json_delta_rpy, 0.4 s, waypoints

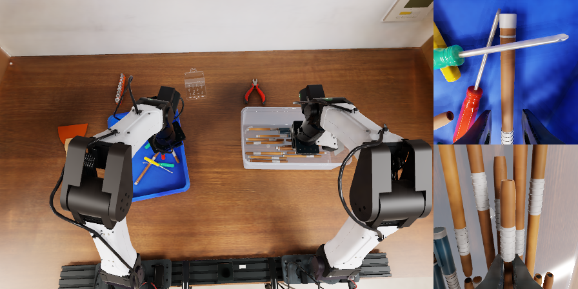R 348 -242 30, -1 0 -100, -100 4 1, 8. L 369 166 15, 1 1 -100, 45 -89 -1, 24. Camera 67 30 794, 37 -2 -93, -3 -100 1

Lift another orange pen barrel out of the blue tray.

{"right": {"position": {"x": -2.0, "y": 0.0, "z": -1.0}, "rotation": {"roll": 0.1, "pitch": 0.2, "yaw": 0.0}, "grip": 0.00}, "left": {"position": {"x": 0.3, "y": -1.0, "z": -2.0}, "rotation": {"roll": -0.1, "pitch": 0.4, "yaw": -0.3}, "grip": 0.25}}
